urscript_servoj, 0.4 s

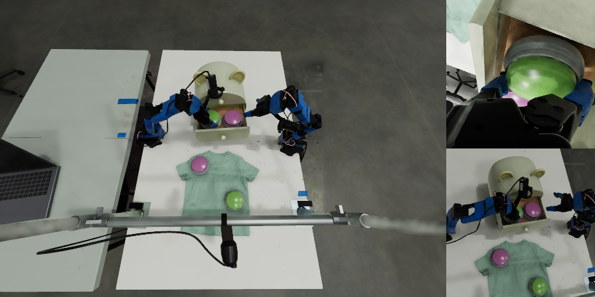R joints 11 -21 -20 90 -113, 36 -103 216, 8 66 -75, -85 44 30, 76. L joints -1 19 -51 88 118, 11 30 171, 0 -58 -82, 90 36 -25, 72. Camera -275 -21 671, 33 1 -94, 6 -100 1
servoj([0.1907, -0.3720, -0.3438, 1.5681, -1.9798]) # right
rq_move(85) # right
servoj([-0.0223, 0.3275, -0.8860, 1.5281, 2.0579]) # left
rq_move(93) # left

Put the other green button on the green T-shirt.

rq_move(83) # right
servoj([-0.0220, 0.2693, -0.9312, 1.5211, 2.0579]) # left
rq_move(154) # left
